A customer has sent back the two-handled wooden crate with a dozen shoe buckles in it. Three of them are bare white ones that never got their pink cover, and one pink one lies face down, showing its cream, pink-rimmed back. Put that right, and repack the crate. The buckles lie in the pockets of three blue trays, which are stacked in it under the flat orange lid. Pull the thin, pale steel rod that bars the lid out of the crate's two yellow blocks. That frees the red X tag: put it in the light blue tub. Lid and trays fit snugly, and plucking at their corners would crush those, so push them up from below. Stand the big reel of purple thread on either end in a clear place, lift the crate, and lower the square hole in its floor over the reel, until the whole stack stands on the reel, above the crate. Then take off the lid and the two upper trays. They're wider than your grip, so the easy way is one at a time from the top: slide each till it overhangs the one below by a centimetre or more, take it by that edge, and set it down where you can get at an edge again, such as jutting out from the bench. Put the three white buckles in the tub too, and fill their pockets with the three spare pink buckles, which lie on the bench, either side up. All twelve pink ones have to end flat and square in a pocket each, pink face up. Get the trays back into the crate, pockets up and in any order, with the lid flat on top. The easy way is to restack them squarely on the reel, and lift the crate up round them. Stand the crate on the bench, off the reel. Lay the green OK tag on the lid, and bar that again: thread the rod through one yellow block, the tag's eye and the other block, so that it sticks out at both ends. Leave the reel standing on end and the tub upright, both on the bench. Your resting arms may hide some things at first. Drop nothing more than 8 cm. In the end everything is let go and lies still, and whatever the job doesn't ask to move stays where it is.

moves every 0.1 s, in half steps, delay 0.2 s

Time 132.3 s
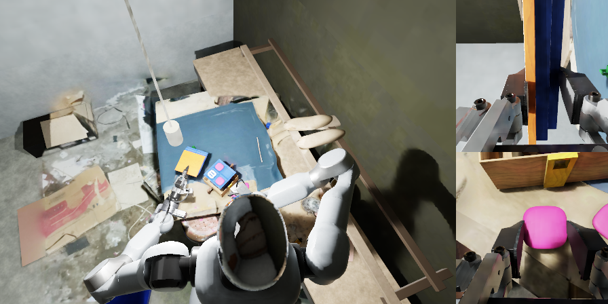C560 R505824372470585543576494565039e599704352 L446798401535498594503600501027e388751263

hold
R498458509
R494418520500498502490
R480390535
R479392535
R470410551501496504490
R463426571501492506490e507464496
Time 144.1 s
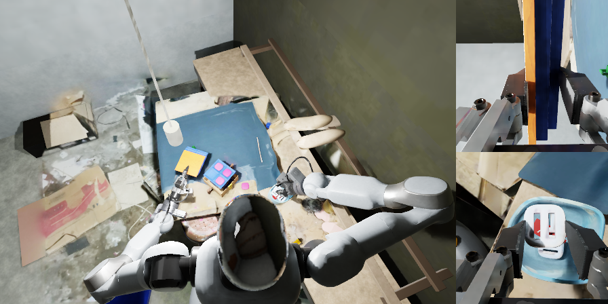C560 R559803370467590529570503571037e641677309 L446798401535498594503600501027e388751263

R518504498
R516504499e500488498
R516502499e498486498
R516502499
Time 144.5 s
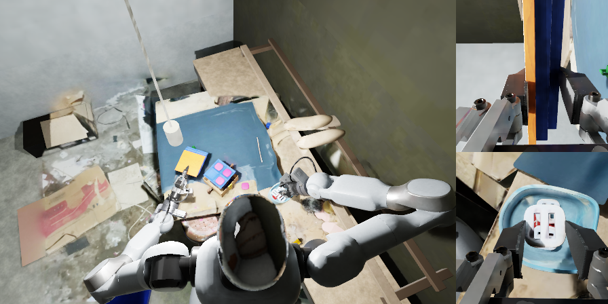C560 R562804369467590529570503571037e641676308 L446798401535498594503600501027e388751263

R510502500
R504500501
hold
hold
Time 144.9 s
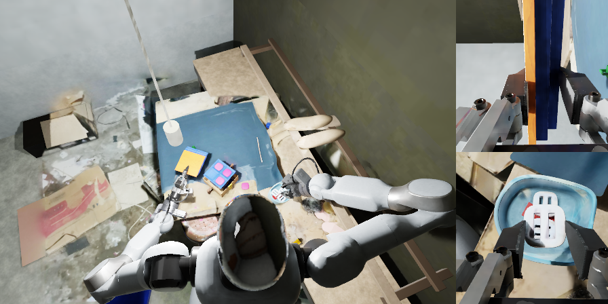C560 R564805369468590529570502571037e641676308 L446798401535498594503600501027e388751263

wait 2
R495520507
R488542513
R488552511
R490544510
R494536509
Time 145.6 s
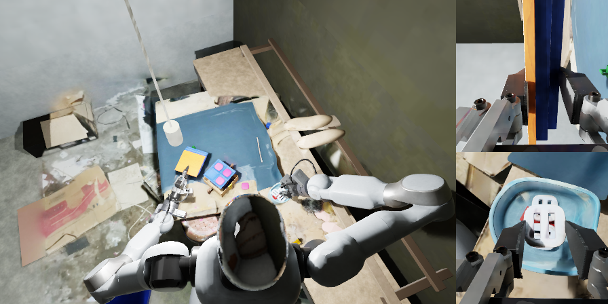C560 R562811371467590529570502571037e638677314 L446798401535498594503600501027e388751263

R497520507
R497516505
R495516505
R495518503
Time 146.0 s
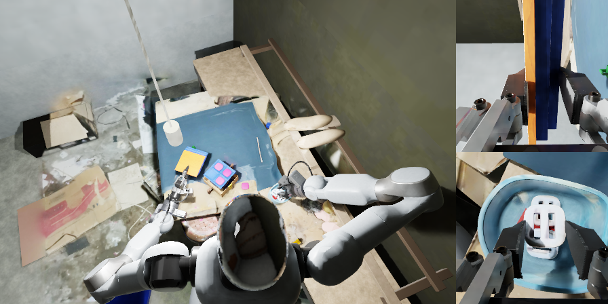C560 R561815372467590529570502571037e636679319 L446798401535498594503600501027e388751263

R495516505
R495516505
R495516505
R496514503
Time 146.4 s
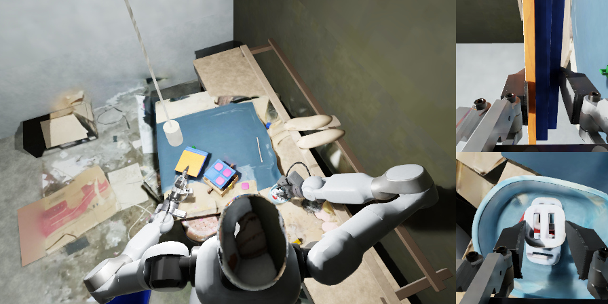C560 R560819373467590529570502571037e634681322 L446798401535498594503600501027e388751263

R496508503500502498514
R498504502500502498510
R496500501500500500508
hold
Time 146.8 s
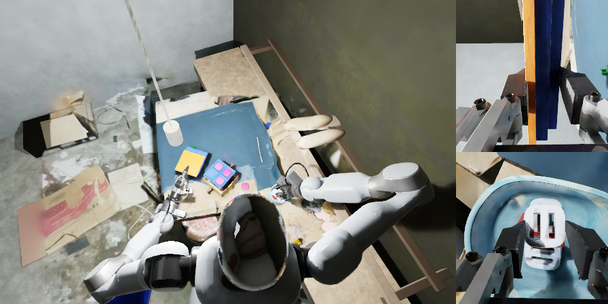C560 R560820374468590530571502571044e633682324 L446798401535498594503600501027e388751263

hold
hold
hold
hold
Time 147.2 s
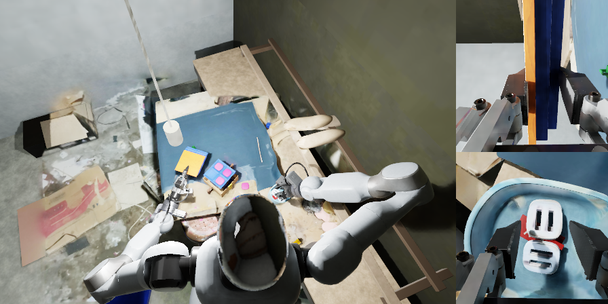C560 R560819373468590529571502571045e634680321 L446798401535498594503600501027e388751263

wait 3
R507460493
R514418487
R486420503502486502525
R458446513502474502525
R445476521502468500518
R441488532502466502505
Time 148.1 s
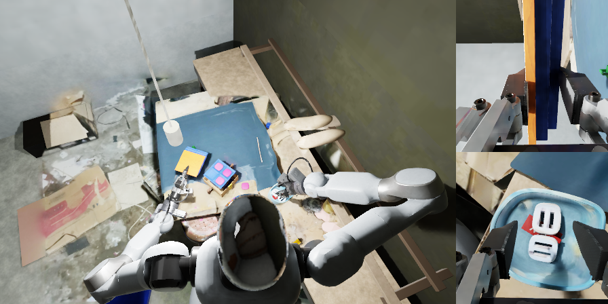C560 R555807373464590525562503579068e634675320 L446798401535498594503600501027e388751263

R437498533502464502500
R439502533502466500500
R439504531502466500500
R437508533502466502500e450512555
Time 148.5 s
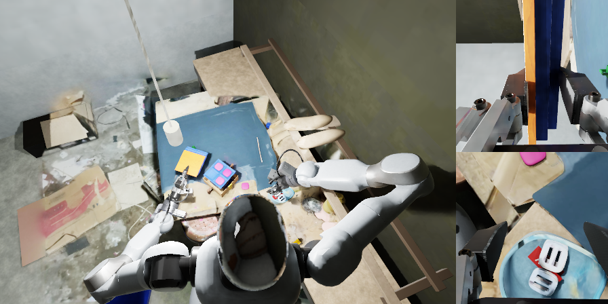C560 R544806377459590517543503590070e626673330 L446798401535498594503600501027e388751263

R443516532502468502500e451520551
R451518528500474502500
R462518524500478500500
R472516522502484500500
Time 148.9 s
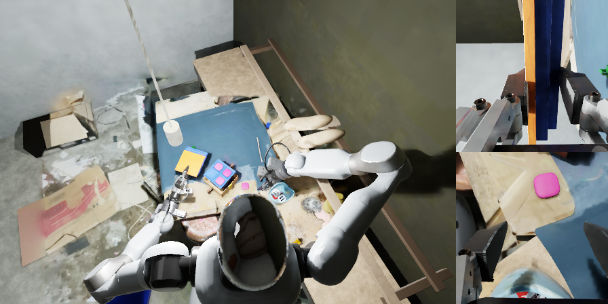C560 R531809382455589507521503598070e616674340 L446798401535498594503600501027e388751263

R477516517502488500500
R482514512500490500500
R484510509500490500500
R488508511502492500500
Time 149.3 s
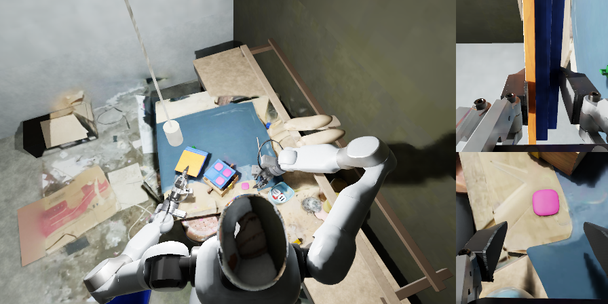C560 R526812385454589503511503599070e609677346 L446798401535498594503600501027e388751263

R487508509502494500500
R489508506500494500500
R487506505500494500500
R491506506500496500500
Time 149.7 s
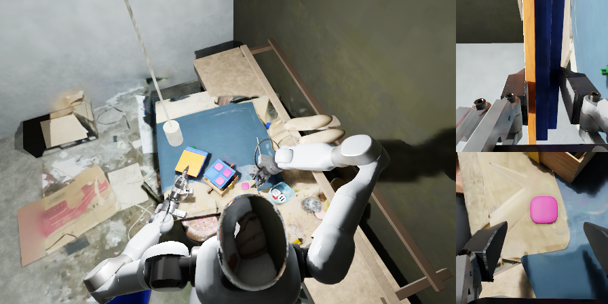C560 R524814386454589501506502600070e606678348 L446798401535498594503600501027e388751263

R495502503
hold
hold
hold
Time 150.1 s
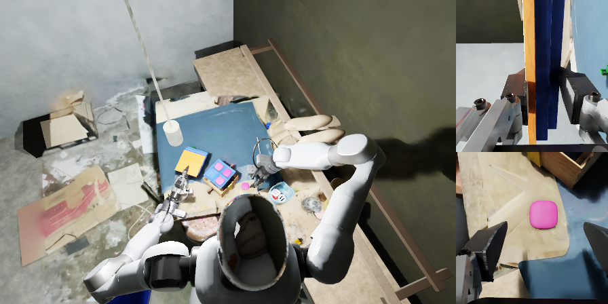C560 R522814386454589500504502600070e604679349 L446798401535498594503600501027e388751263

R493526504504500501486
R486550503508500500486
R483566497508500500490
R483564497506500501500
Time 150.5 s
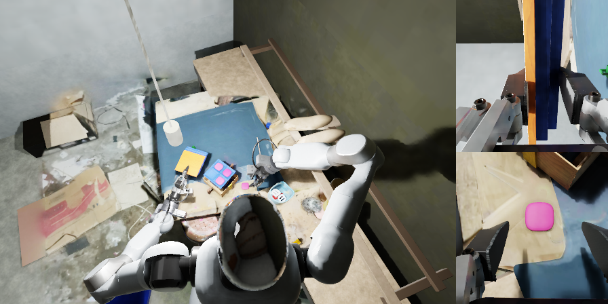C560 R520820387454589503504498600058e602683351 L446798401535498594503600501027e388751263

R488556500
R490548502502502500500
R493530504e498530502
R496516501e504520499
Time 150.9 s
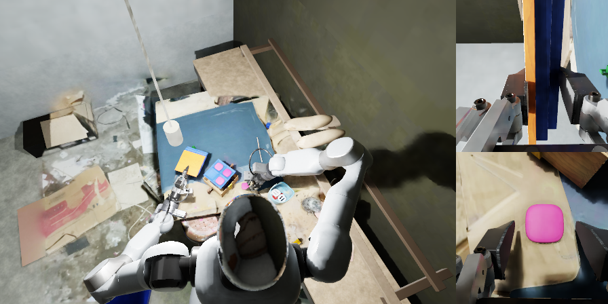C560 R518831387454589506504496600057e600690353 L446798401535498594503600501027e388751263

R498506502
R503502504
R504502501500500500460
R504502501500500500460
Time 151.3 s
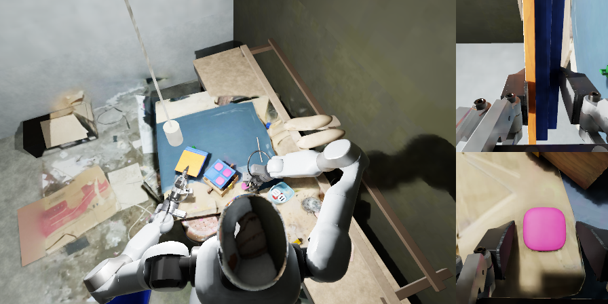C560 R517832387454588506504496600057e599693353 L446798401535498594503600501027e388751263

R504502499500500500460
R502500500500500500464
R502500500500500500464
R504502499500500500464
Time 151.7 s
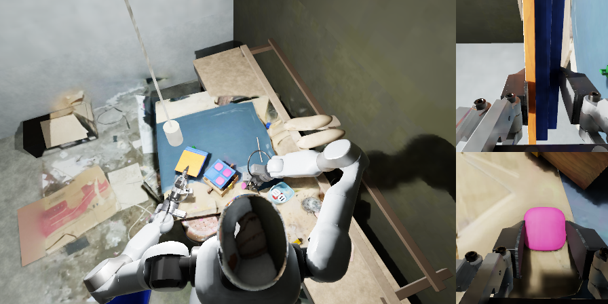C560 R517832388453588506504495600038e600691353 L446798401535498594503600501027e388751263

R504464499
R504426499
R501440504
R498476502
R501500496
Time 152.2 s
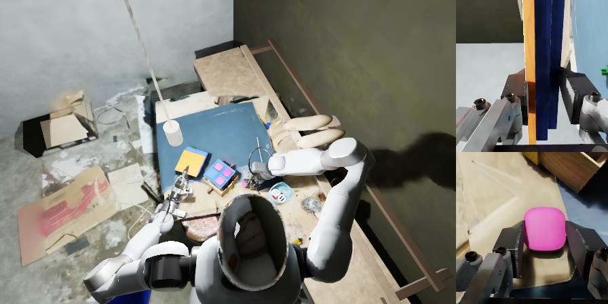C560 R517822388453588506504495600038e602688352 L446798401535498594503600501027e388751263

hold
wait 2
R502456500
R502410500
R489380506502504502490
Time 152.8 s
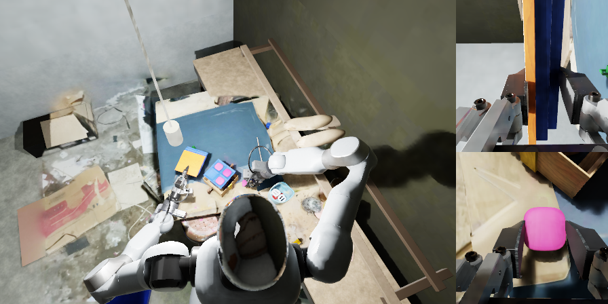C560 R518818387454589505504496600038e604682350 L446798401535498594503600501027e388751263

R479380506502506502490
R448408506503518504490e519474482
R425434511503530505490e504502497
R413466503502532508490
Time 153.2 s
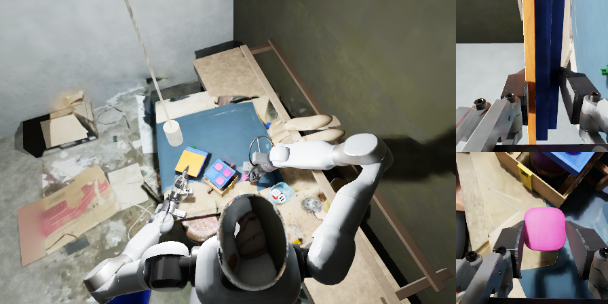C560 R515799389455588510513495599038e607674347 L446798401535498594503600501027e388751263

R415486505502530508490
R439498500501520504490
R441502502501520504490e456510525
R433502510501528506490e445512530
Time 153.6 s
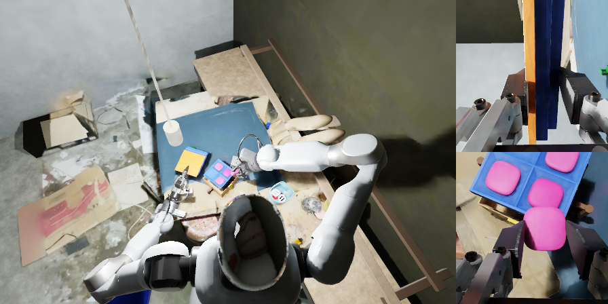C560 R499795391455586522536495593038e602677350 L446798401535498594503600501027e388751263

R444502503501520504490
R444506503501520504490
R443508512503524504490
R438508504501522504490
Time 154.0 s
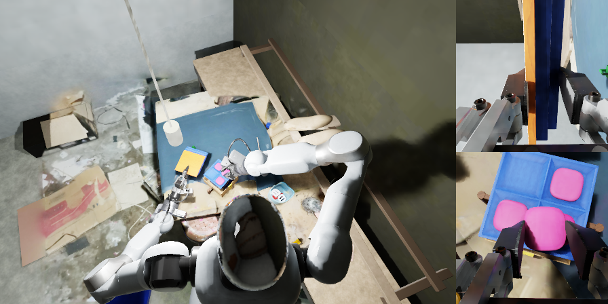C560 R491796393457585530550496586038e595680354 L446798401535498594503600501027e388751263

R464504503500512502490e466510513
R471504506501508504490e471508510
R475506509502512502490
R473508506502512502490
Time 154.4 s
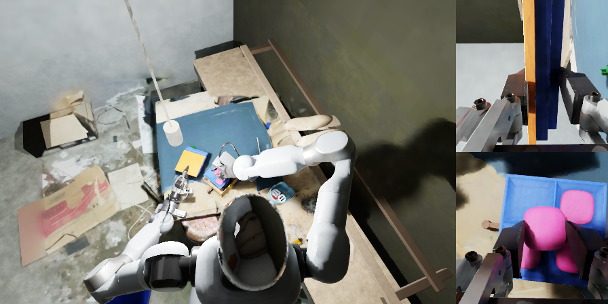C560 R482797393459584534560497580038e588685357 L446798401535498594503600501027e388751263

R472506502500508502490
R478504504500506502490
R481502506500506502490e493526504
R482504504500508502490e495530503
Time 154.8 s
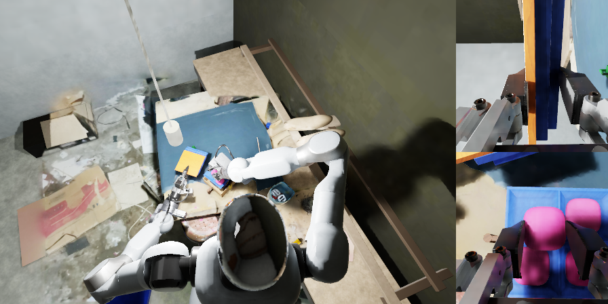C560 R478799394461584538565497576038e583688359 L446798401535498594503600501027e388751263

R482504502500508502490
R482502502500506502490
R486500503
R493500504e502512500
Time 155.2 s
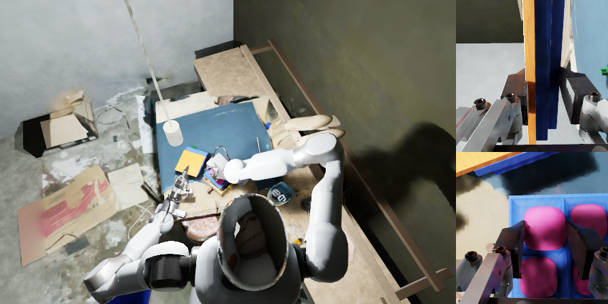C560 R475800394462584539569497573038e582692359 L446798401535498594503600501027e388751263

R496498503e504510499
hold
hold
hold
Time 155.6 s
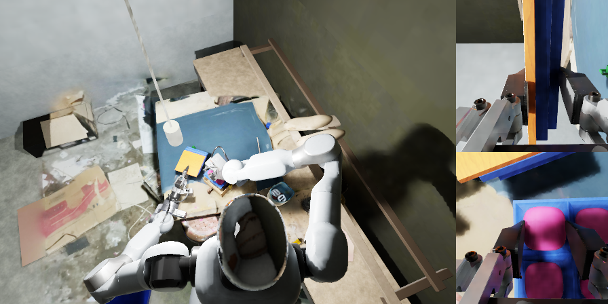C560 R475800394462584539569497573038e581693359 L446798401535498594503600501027e388751263

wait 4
R496516503500496500490
R495534505500492500490
R498540502
R500534500
R498516498500500500514e502522500
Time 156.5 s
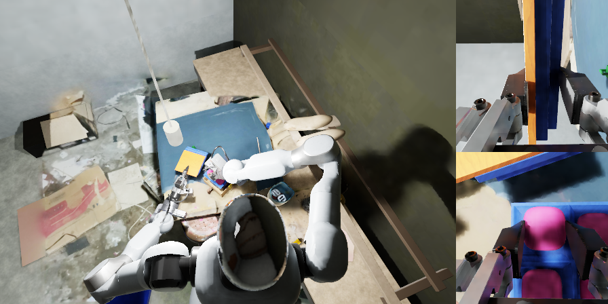C560 R474804395460583538566497575038e581695359 L446798401535498594503600501027e388751263

R500506498500500500506e506516499
hold
hold
hold
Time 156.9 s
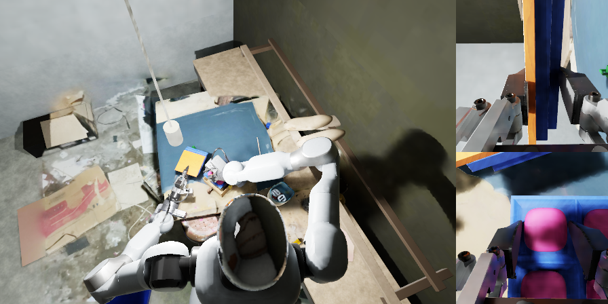C560 R474806395460583538566497575043e581697359 L446798401535498594503600501027e388751263

hold
R504474499
R508446500
R527422505500498502540
R548418507502498502540
R564422505502500500540
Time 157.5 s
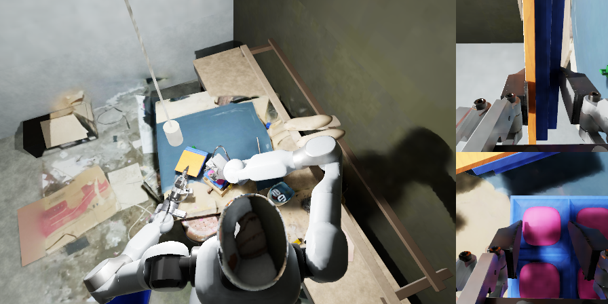C560 R477798395460584538566498575052e586693358 L446798401535498594503600501027e388751263

R563424499500498500527
R535452499500498502515
R510480500500500502507e509474492
R497498495e492486502
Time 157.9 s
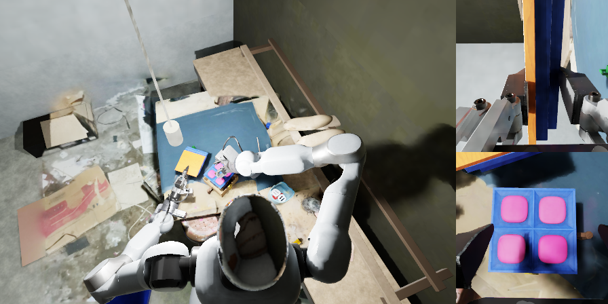C560 R489785396461583539566497575097e596684354 L446798401535498594503600501027e388751263

hold
hold
hold
R508488490508498509500 L525500483500508500490
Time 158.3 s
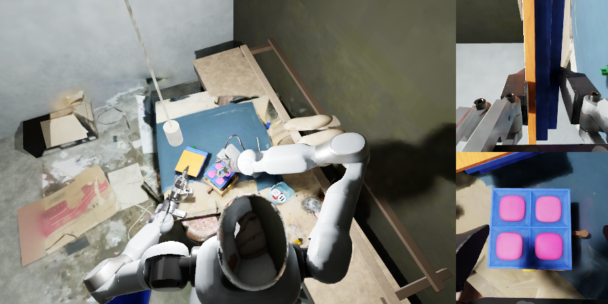C560 R488784396459582539566497575099e601682352 L446797400535498594503600501027e388751263

R520478480516498517500 L550500465500518500490
R525486472511500514500 L550500465500518498490
R524488467511500514500 L550500465500516498490
R526482468514498520500 L558500462500520500490
R527490470509498514500 L552500467500518500490
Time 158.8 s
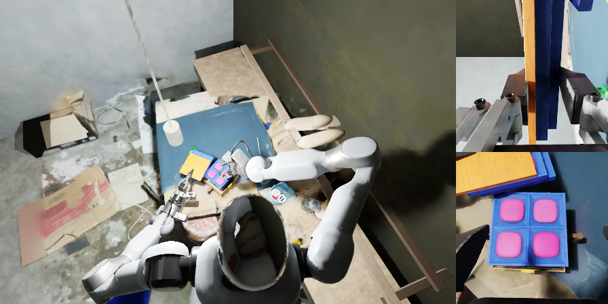C560 R492780393451574547566496575099e608683348 L454798395544498590503600501027e387750262

R524490469509500514500 L549500468500516498490
R525480471516500519500 L556498462502518498490
R527490470509500514500 L551498467502516500490
R528490468509500516500 L549502470500516500490
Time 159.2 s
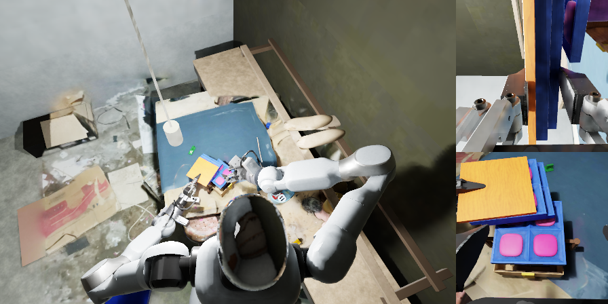C560 R497775389442561554566496575099e619686340 L465798387556498583503600500027e386749263

R529476470519498523500 L556504464500520498490
R525494472509500513500 L542512473500514498490
R511506484 L514518491
L502514502
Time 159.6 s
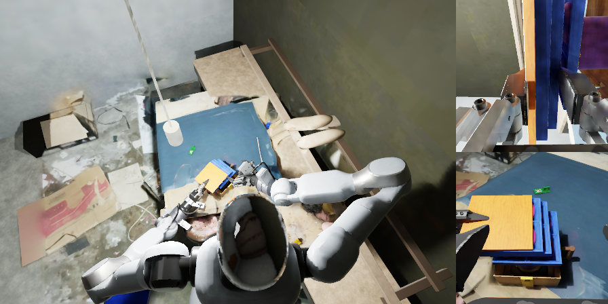C560 R502773383435549558566497575099e627690332 L474800381565498576504600500027e387750263

L502506502
L504500499500502500515
L504500499500502500515
L502498500500500500513
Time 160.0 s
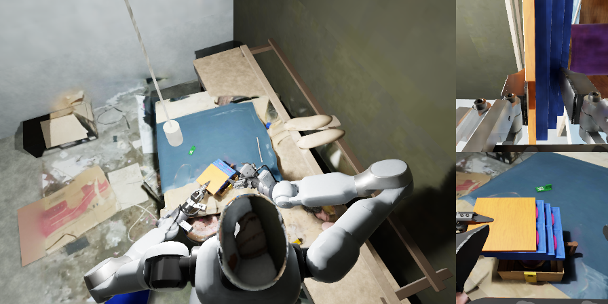C560 R502773383435549558566498575099e628690331 L474801381565498576504600500027e387751264

hold
hold
L502504498
L502504498
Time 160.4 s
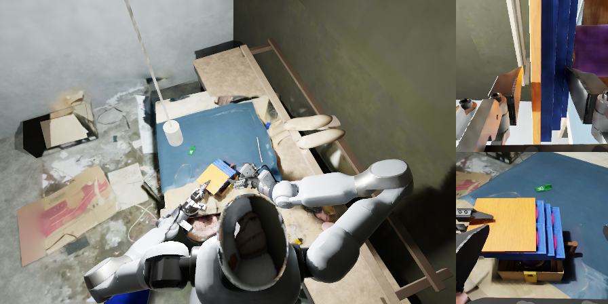C560 R502773383435549558566497575099e628690331 L474801381565497576504600500040e387750264

hold
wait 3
L481502477
L460504455
L458508453
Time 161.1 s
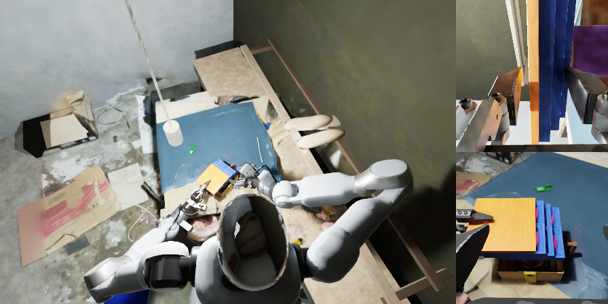C560 R502773383435549558566497575099e628690331 L473801379565497576504600500040e386749263

L461504461
L464498464500498498500
L465502466
L474500473498498498500
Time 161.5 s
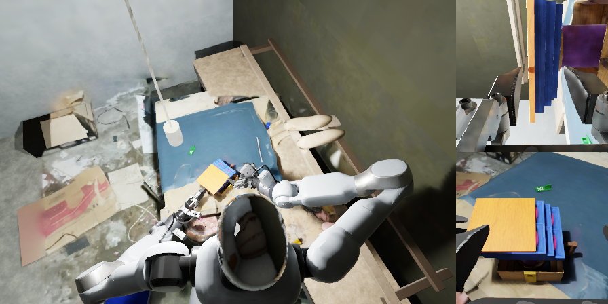C560 R502773383435549558566497575099e628690331 L465802370565498576504600499040e383743259

L483500487
L493498497485492499524
L496498503474484495524
L506492501470482492517
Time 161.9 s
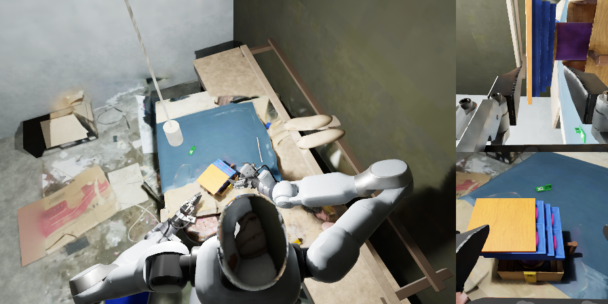C560 R502773383435549558566497575099e628690331 L461804367562502579504600494047e380738257

L509494502470482492500
L509492502470484492500
L507492503470484492500
L507492505470482492500
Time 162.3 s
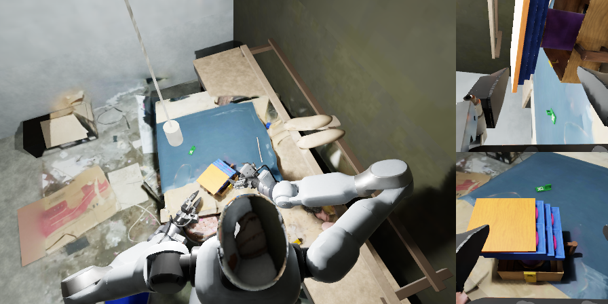C560 R502773383435549558566497575099e628690331 L461805367550521584512594469064e377732256

L509490504470482492500
L509490504470482492500
L509490504470482492500e499494494
L509492504470482492500e501502494
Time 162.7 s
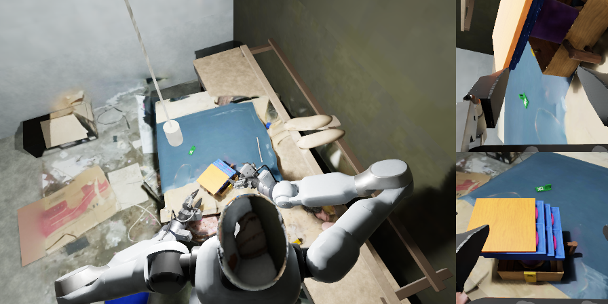C560 R502773383435549558566497575099e628690331 L461806368541537584521585452064e376728255

L507492507470482492500
L507492507472482491500
L508488511472482491500
L508490509470482492500
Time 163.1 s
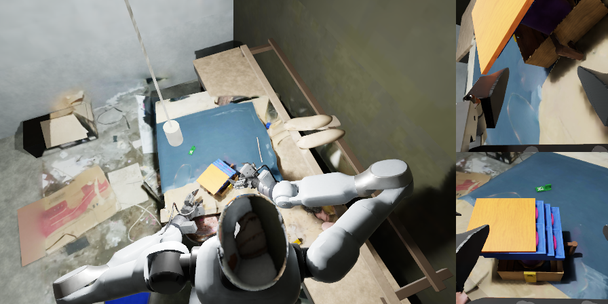C560 R502773383435549558566497575099e628690331 L461807368532554578533571437064e376729256

L506488511472482491500
L506490511472482491500
L504492511472480493500
L500490512473484489500
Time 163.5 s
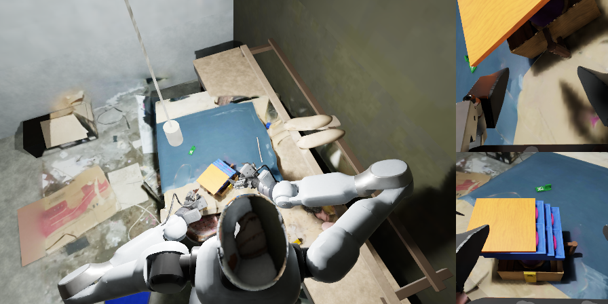C560 R502773383435549558566497575099e628690331 L462808368525571566545552427064e377732260

L504492507483488497500
L493492514483486506500e464368683
L495502503472482502500e486372680
L479502506462476502500e499370666
